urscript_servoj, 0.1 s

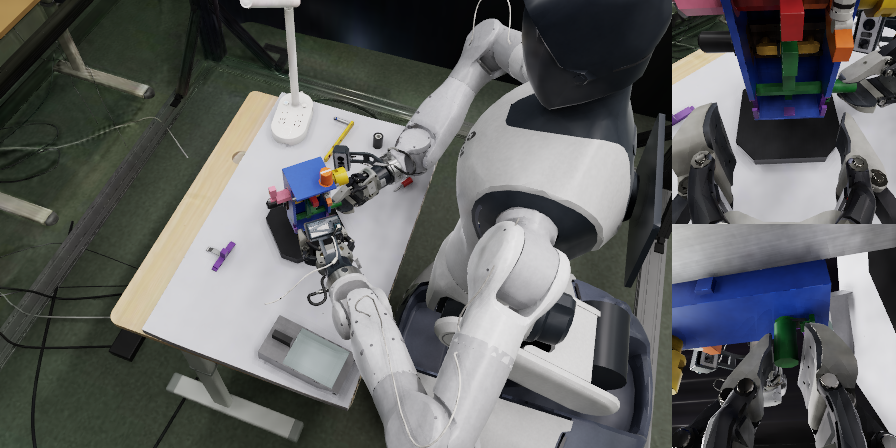R joints -38 -38 -14 -107 60 -29 -7, 383 15 123, 54 84 -1, -14 7 -99, 19. L joints 68 -18 -24 -122 37 5 13, 383 125 171, 66 -73 -20, -74 -67 0, 79. Camera 110 743 1244, 19 -51 -84, -94 -35 0
servoj([-0.6642, -0.6659, -0.2401, -1.8680, 1.0482, -0.5064, -0.1192]) # right
rq_move(217) # right
servoj([1.1895, -0.3215, -0.4112, -2.1295, 0.6465, 0.0908, 0.2351]) # left
rq_move(95) # left

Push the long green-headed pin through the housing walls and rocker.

servoj([-0.6629, -0.6657, -0.2404, -1.8685, 1.0498, -0.5049, -0.1190]) # right
rq_move(197) # right
rq_move(92) # left
